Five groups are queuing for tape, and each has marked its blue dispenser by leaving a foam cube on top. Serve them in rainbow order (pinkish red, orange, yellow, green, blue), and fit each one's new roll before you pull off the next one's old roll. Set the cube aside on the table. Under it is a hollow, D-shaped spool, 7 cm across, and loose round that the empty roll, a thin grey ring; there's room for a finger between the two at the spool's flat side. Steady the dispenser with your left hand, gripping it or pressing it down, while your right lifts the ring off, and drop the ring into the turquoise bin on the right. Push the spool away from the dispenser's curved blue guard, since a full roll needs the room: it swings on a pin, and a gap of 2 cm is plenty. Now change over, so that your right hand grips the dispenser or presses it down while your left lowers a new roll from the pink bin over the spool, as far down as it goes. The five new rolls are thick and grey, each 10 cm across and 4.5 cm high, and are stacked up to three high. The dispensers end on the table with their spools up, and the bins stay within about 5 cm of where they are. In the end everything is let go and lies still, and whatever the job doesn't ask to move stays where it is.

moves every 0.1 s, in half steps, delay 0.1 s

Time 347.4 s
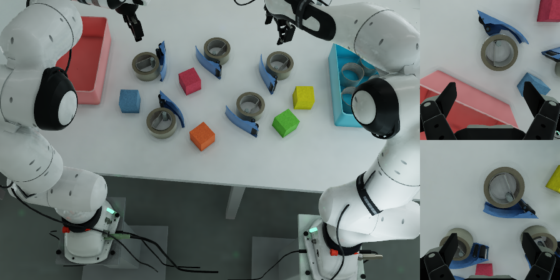C567 R552756455492600499539503408088e599668345 L434752452499600501548501413088e406661338

R551472477501502486500
R547472477501502486500
R545472477503502486500
R544472475503502486500
R540472475503500486500
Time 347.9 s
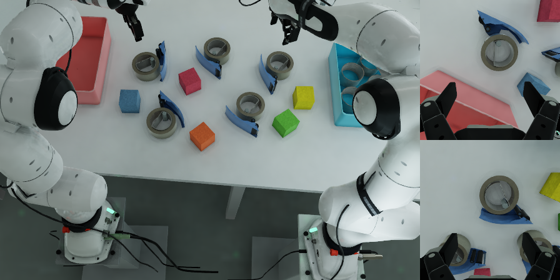C567 R557756455494600499538501408088e600668344 L434752452499600501548501413088e406661338

R536472476501500488500
R530474476501500488500
R529474478501502490500
R527474478503502490500
R525474480503502490500
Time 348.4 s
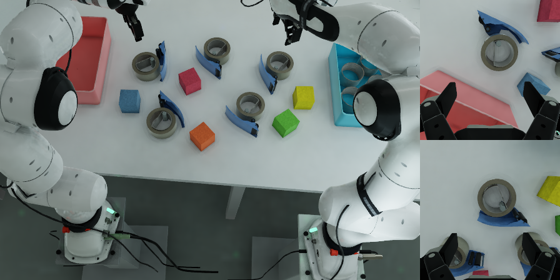C567 R559756454496600499539501408088e600667343 L434752452499600501548501413088e406661338

R521476481501502490500
R513482485502502494500
R505492492
hold
R498506502
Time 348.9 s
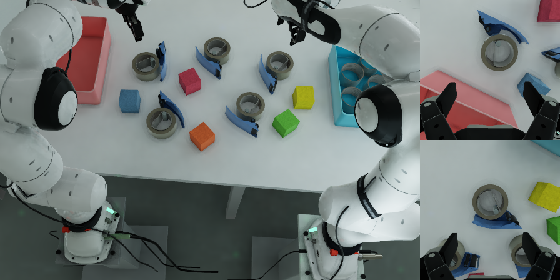C567 R562752451500600500539500408088e599665339 L434752452499600501549501413088e406661338

R496506506
R495504508
R495502508
R495502508
R495502508
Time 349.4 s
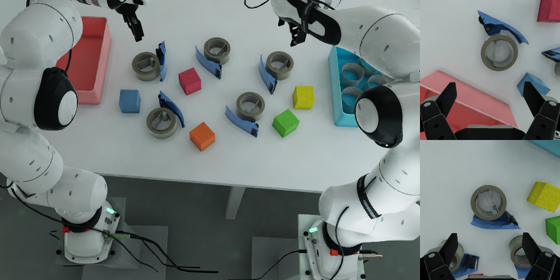C567 R562752451500600500538500407088e599665338 L434752452499600501549501413088e406661338

R495502508
R494502506
R494504506
R496504504
R498502504
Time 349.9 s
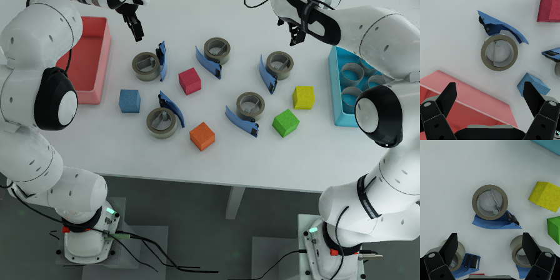C567 R562752451500600500538500407088e599665339 L434752452499600501549501413088e406661338

R498500504
R498498504
R498496504
R500496504
hold
hold
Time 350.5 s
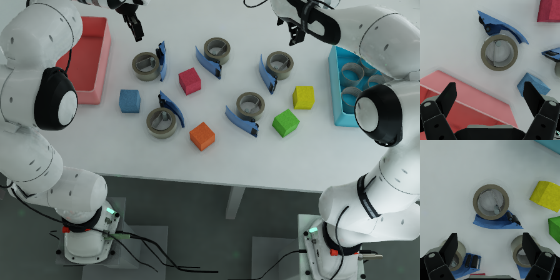C567 R561752452499600500538501407088e599665339 L434752452499600501549501413088e406661338

hold
hold
hold
hold
hold
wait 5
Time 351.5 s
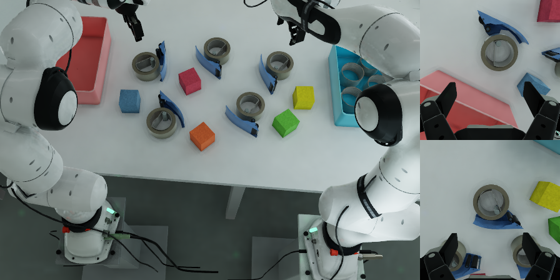C567 R562752452500600500538500407088e599665339 L434752452499600501549501413088e406661338

hold
hold
hold
hold
hold
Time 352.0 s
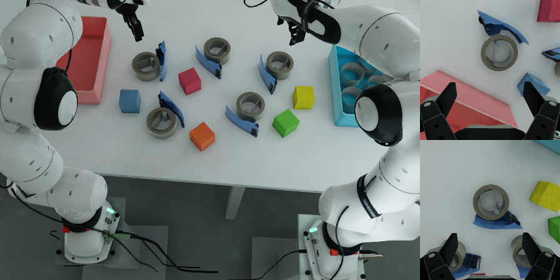C567 R562752452500600500538500407088e599665339 L434752452499600501549501413088e406661338

done
